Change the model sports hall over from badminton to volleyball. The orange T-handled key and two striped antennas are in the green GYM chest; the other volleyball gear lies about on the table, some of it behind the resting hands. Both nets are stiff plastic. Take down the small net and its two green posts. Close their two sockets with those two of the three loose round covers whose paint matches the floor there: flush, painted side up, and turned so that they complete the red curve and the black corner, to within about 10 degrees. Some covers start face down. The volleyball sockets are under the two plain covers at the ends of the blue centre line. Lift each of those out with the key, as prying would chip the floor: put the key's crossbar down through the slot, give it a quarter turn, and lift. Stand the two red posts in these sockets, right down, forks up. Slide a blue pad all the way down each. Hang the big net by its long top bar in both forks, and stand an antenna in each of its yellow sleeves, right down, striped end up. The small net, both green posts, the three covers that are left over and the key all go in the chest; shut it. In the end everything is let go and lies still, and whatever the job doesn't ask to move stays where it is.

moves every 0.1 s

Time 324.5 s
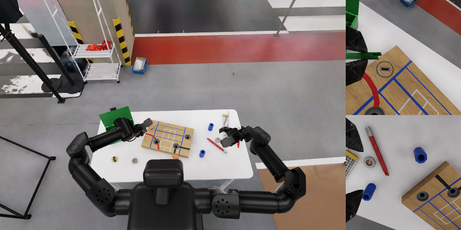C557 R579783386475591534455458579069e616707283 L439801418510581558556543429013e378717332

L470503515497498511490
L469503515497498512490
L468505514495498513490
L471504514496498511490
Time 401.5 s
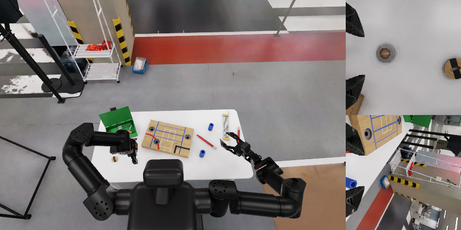C557 R579776388443526578574475562057e616706275 L428819365505600501487499599069e382690335

L490506496499501503500
L491505497
L492505497499500502500
L492505497
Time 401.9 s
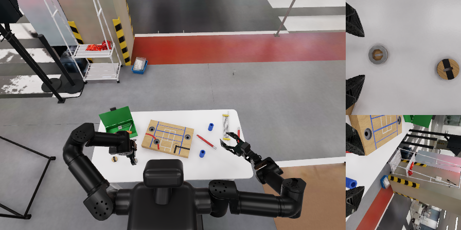C557 R579776388443526578574475562057e616706275 L425821364502600500489500599069e382691336

L493504498500500502500
L493504498
L496503498
L498502498
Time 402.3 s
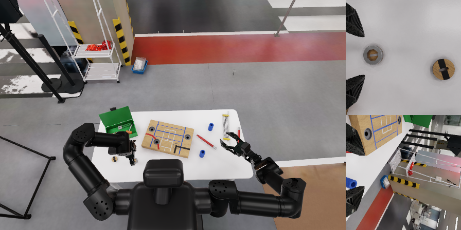C557 R579776388443526578574475562057e616706275 L423822364501600501489499599069e383691336

hold
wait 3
R485501500498500503500 L499510500499500501491
R470502501496500507500 L499521499499500501491
R474500501497499506500 L499516500500500500492
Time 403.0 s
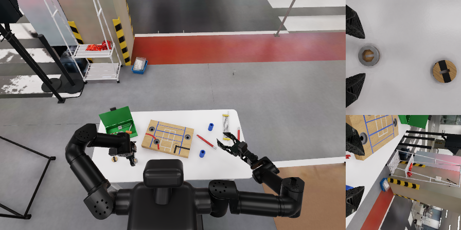C557 R572776388442526577576481563057e616706276 L423827363500600500489500599063e384694337

R474501500496499506500 L500512499500500500494
R469501501495500508500 L499513501
R474499501497499506500 L500510500
R475501500497499506500 L500506501
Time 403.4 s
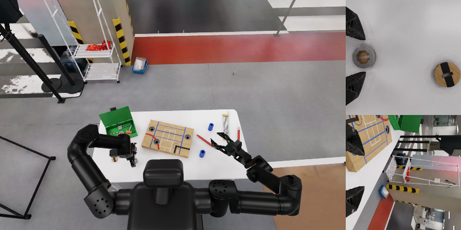C557 R562777389439524576576492564057e616707278 L422831363500600500488500599059e384697338

R469502501495499508500 L500504502
R473502499496498506500 L500503502
R475501500496499506500 L501501502500500500460
R469503501494500508500 L501500502500500500460
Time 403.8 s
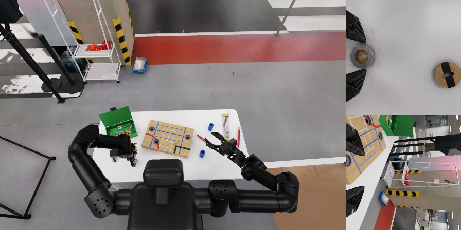C557 R551777389436523574576504565057e616709281 L422832363500600500488500599047e384698338

R474502499495499506500 L501499501500500500460
R475501499495499506505 L500500501500500500460
R469502500494499508505 L500500501500500500460
R474501499496498506500 L500500501500500500460
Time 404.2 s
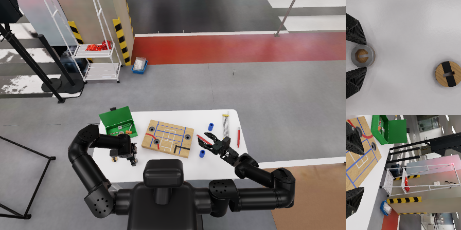C557 R540778390433522571574516565061e616712286 L423832363500600500488500599044e384697338

R475502499495499506500 L502486502501500498490
R469503500493499509500 L504472504501500496490
R474501499495498507500 L503477505501500497490
R476502499495498506500 L510481511502499492490
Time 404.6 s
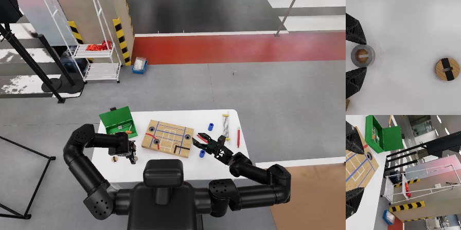C557 R530778390430520569571528564062e615714291 L425825365506600501488500599044e381693335

R469503500493499508500 L518479515503499485490
R476501498495499506500 L510485512503499490490
R478502498495498506500 L510485511502499489490
R471504500492498508500 L518480514503499483490
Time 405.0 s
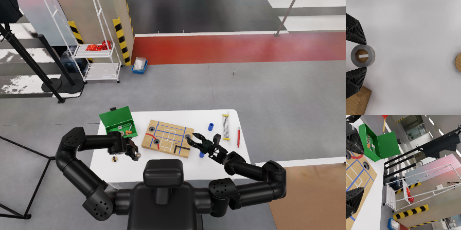C557 R520779391427518566567541562062e613717296 L432818370525597504488499599044e374693328

R464504499491498509500 L517477520504497482490
R466502499491498509500 L517477519504498482490
R467502500491498509505 L517477520505499482490
R467501500492497509505 L516478519504498482490
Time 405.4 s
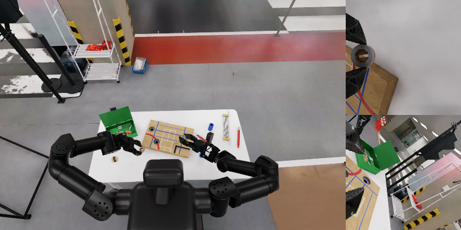C557 R506779391423516562558557558064e609722304 L440808377550586509486497599044e366696320

R468501500492497509505 L516480517503498481490
R471503501491498508500 L515481517503499481490
R472503501491498508500 L513482516503499482490
R473502501491497508500 L513482515503498482490
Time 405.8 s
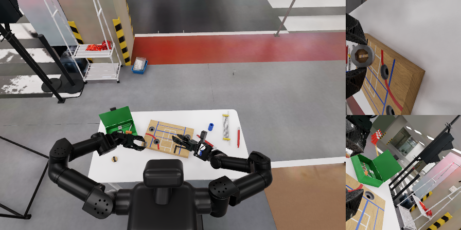C557 R494780392419514557548572551067e605726312 L447799383572568513485497599044e364703317

R474502501490497508500 L512484514503498482490
R475501502491498508500 L511485513503499482490
R476501503491498508500 L511486513503499482490
R477502502490497508500 L512487512503499482490
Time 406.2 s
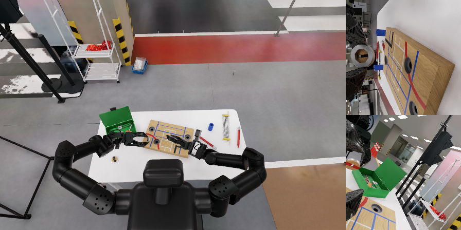C557 R483781392415512552537584541067e600729318 L453792389587545517482497598044e365710319

R479501503491497507500 L511489511503500482490
R480501503491498507500 L511490510503500482490
R481501503490498507500 L510491510503499482490
R483502502491497507500 L509493508502500484490
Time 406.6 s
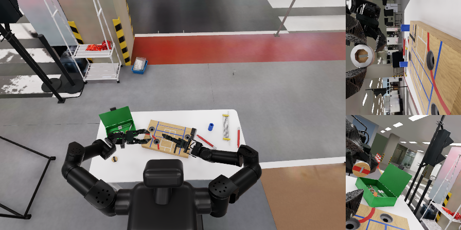C557 R475781393412509547525592529067e595731322 L458786393596519519481498598044e370721323

R490501503495498504500 L506498504501500490490
R493502503495499503500 L505497504501500491490
R492501503493499504500 L504494505502500489490
R491501503494498504500 L505496504502500490490
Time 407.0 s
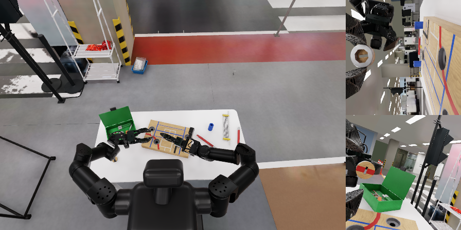C557 R471781394411508544519596521067e593732325 L460783395598504519481499598044e375730325

R495500503497499503500 L504499502501500494490
R496500503497499502500 L503497503501500493490
R494501502495499503500 L503494504502500490490
R493500503494499504500 L505496503502500489490
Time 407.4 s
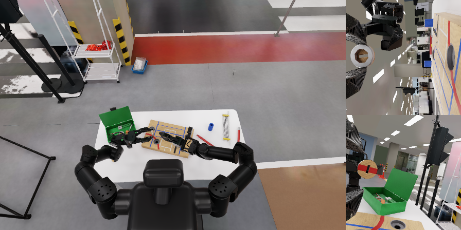C557 R469781394410506542514598515067e591733326 L461781396598491518482500598044e380737326

R495500503495499503500 L504498503501499492490
R498501502 L502500501501499497490
hold
hold
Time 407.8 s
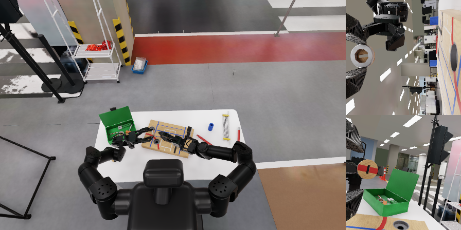C557 R468782395409506541512598512067e589734328 L462781397597486519481500598044e383740326

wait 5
R489499502506498502491
R478499503512497503491
R478503504508498502493
R484504504
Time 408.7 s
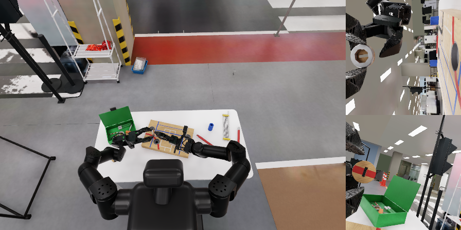C557 R461781397408499539508597524059e583737331 L462781397597486519481499598044e383740326

R493502503501500500460
R498501501501500500460
R501502500500500499460
R500501500500500499460
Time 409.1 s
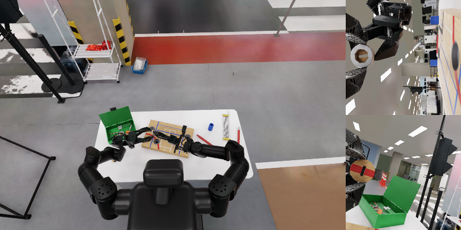C557 R460781397408498539508597524043e582738332 L462781397597486519481499598044e383740326

R500501500500500500460
R500501499500500500460
hold
hold
L500500500500500500515
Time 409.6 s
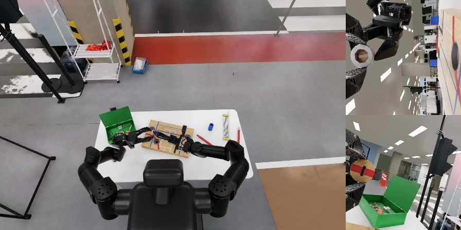C557 R460781397408498539508597524043e582738332 L462781397597486519481499598044e383740326

L500500500500500500515
L500500500500500500513
L500500500500500500507
hold
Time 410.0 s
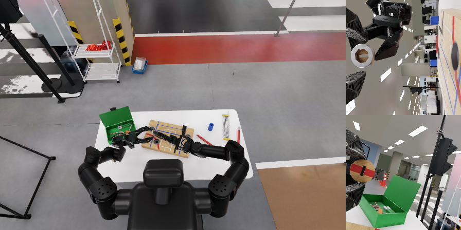C557 R459781397408498539509597524043e582738331 L462781397597486519481499598057e382740326

hold
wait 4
L486502497
L471503494499500500500
L467504497
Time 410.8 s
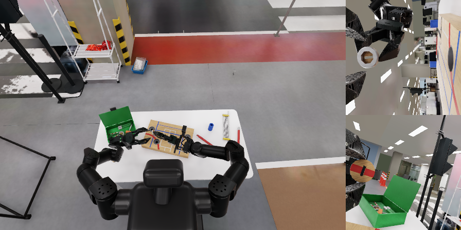C557 R459781397408498539509597524043e582738331 L455782395597486518482500598057e380740324

R501506501502501495490 L467502496496495502500
R501512501505501490490 L466500495493492502500
R501512501506501489490 L461498493493491502500
R501506501503501494490 L479498495496495501500
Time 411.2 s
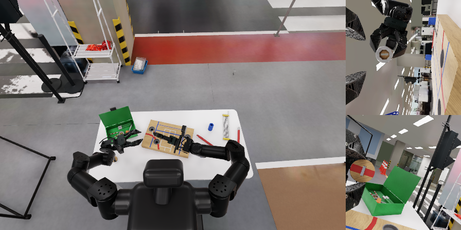C557 R460786398409507541521593529043e583736332 L442782393595491529472508596057e371734316

R501507500503500494490 L478498496495494502500
R501512501505501490490 L471498495493491502500
R501511502505501489490 L463498494492490503500
R500511500505500489490 L467498492492490502500
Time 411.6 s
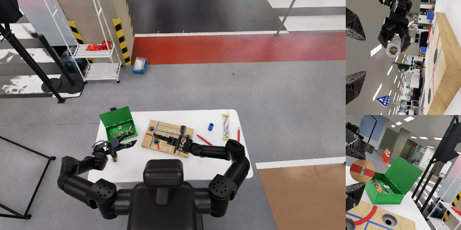C557 R461791398411518543534588534043e583735332 L430782391591498540460516590057e363727308

R501512501506500488490 L465495494492488502500
R500511500505500490490 L470497494493490502500
R499511500505499489490 L470495494493490501500
R500514501506499486490 L467496493491487501500
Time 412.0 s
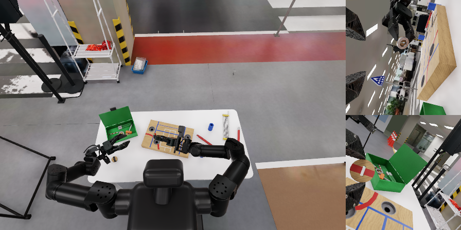C557 R461797398416530545549577540043e582733334 L417782388584506554446525580057e356720296

R499508501505499490490 L473496495493490501500
R499509500504498489490 L475494495493490500500
R500515501506498485490 L470493496491486501500
R499513501507497483490 L466490495491483501500
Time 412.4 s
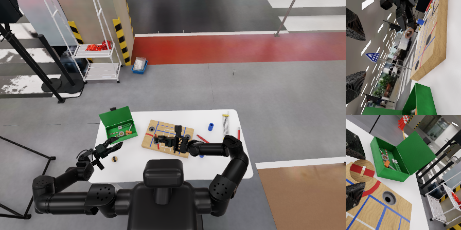C557 R462802399422543546562563546043e580730337 L405782386572517567432534565057e353714281

R499515499506496483490 L471486496492483500500
R499512501506495483490 L478484496492483500500
R500513502505496483490 L482482497492483500500
R501512504506495483490 L492486499497491499500
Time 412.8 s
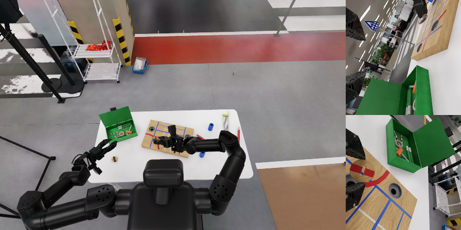C557 R462809398432559545573542554043e574725342 L396777384555526579419541543057e353709265

R501512503505494483490 L499491501
R502511504505495483490 L500498501
R501509504505495484490 L500499501
R500505502503496490490
